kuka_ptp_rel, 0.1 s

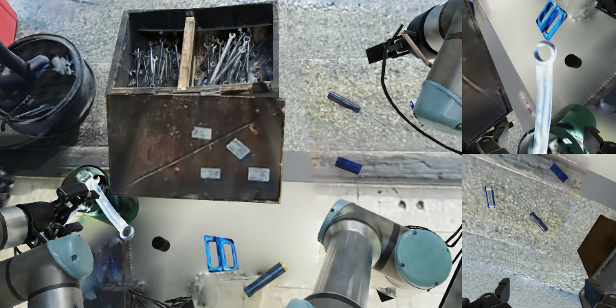R joints 46 -127 111 -95 -70 -41, 375 -364 417, 48 1 -88, 0 100 1, 88. L joints 95 -122 131 -112 -117 -31, 311 349 260, 24 -42 -87, -47 73 -49, 87. Camera 4 -7 1064, 38 1 -93, -28 -95 -13

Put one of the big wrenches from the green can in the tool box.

L: PTP_REL {A1 -0.23, A2 -0.07, A3 0.17, A4 -0.21, A5 0.06, A6 -0.25}
L: GRIP(47.6)
